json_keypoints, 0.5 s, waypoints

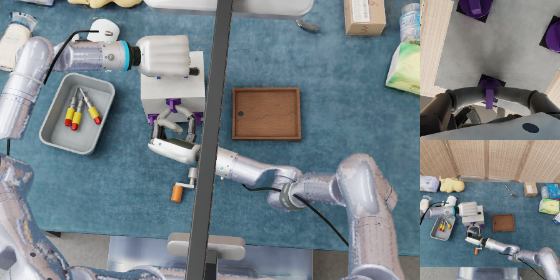R 412 109 142, 99 12 -2, -12 93 -35, 7, tips 4 104 103, -9 115 135, -17 88 82, -34 80 76, -54 84 76. L 473 119 191, 16 2 -99, 14 -99 0, 68, tips -8 86 136, 6 145 148, 12 80 78, 30 77 73, 48 81 67. Camera 2 -10 1221, 30 3 -95, 9 -100 0
{"right": {"points": [292.9, 94.7, 143.8, 413.6, 96.5, 146.5, 410.4, 121.6, 137.1], "thumb": [3.7, 103.8, 103.5], "index": [-8.9, 115.1, 134.6], "middle": [-16.5, 87.8, 82.0], "ring": [-33.8, 79.6, 75.5], "little": [-53.7, 84.2, 75.6]}, "left": {"points": [454.6, 116.5, 309.3, 479.7, 75.5, 190.9, 467.2, 162.3, 190.7], "thumb": [-7.8, 86.5, 135.5], "index": [5.8, 144.5, 148.4], "middle": [12.3, 80.4, 77.7], "ring": [30.5, 76.8, 72.7], "little": [47.7, 81.3, 66.6]}}

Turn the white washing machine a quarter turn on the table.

{"right": {"points": [292.9, 94.9, 144.0, 414.4, 90.1, 148.9, 409.6, 128.0, 134.6], "thumb": [3.3, 102.9, 106.4], "index": [-9.1, 118.5, 136.1]}, "left": {"points": [454.6, 116.5, 309.3, 476.4, 98.3, 190.8, 470.5, 139.5, 190.7], "thumb": [-7.7, 85.5, 136.2], "index": [5.8, 144.6, 148.4], "middle": [12.3, 80.4, 77.6]}}
